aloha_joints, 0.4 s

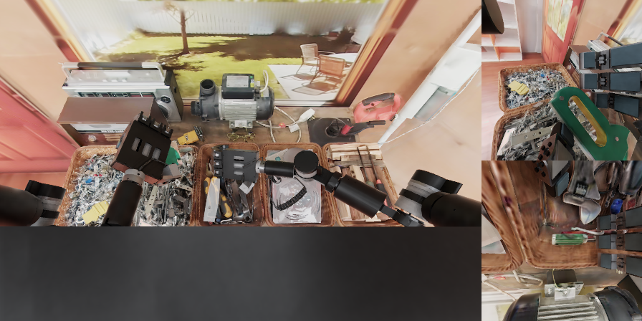R joints 123 -74 -142 -58 -74 -24 58, 432 -3 33, 52 -33 -79, -68 -71 -15, 78, tips -111 -54 138, -132 -140 137, -108 -161 137, -84 -180 129. L joints -93 -68 -12 119 -106 99 -32, 335 268 269, -7 61 -79, 86 44 26, 34, tips -113 62 134, -118 124 129, -80 125 128, -54 140 121. Torso joints 109. Base. Head 0 63. Camera 42 0 864, 45 -1 -89, 0 -100 1
[-1.624, -1.186, -0.202, 2.074, -1.848, 1.727, -0.552, 0.30, -0.113, 0.062, 0.134, -0.118, 0.124, 0.129, -0.080, 0.125, 0.128, -0.054, 0.140, 0.121, 2.148, -1.285, -2.475, -1.016, -1.293, -0.422, 1.006, 0.68, -0.111, -0.054, 0.138, -0.132, -0.140, 0.137, -0.108, -0.161, 0.137, -0.084, -0.180, 0.129, 0.109, 0.000, 0.000, 0.000, 0.000, 1.100]

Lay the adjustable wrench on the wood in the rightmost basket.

[-1.624, -1.186, -0.202, 2.074, -1.848, 1.727, -0.552, 0.28, -0.113, 0.062, 0.134, -0.118, 0.124, 0.129, -0.080, 0.125, 0.128, -0.055, 0.141, 0.122, 2.150, -1.290, -2.468, -0.995, -1.264, -0.434, 0.971, 0.67, -0.111, -0.054, 0.138, -0.132, -0.140, 0.136, -0.108, -0.161, 0.137, -0.084, -0.180, 0.129, 0.109, 0.000, 0.000, 0.000, 0.000, 1.100]
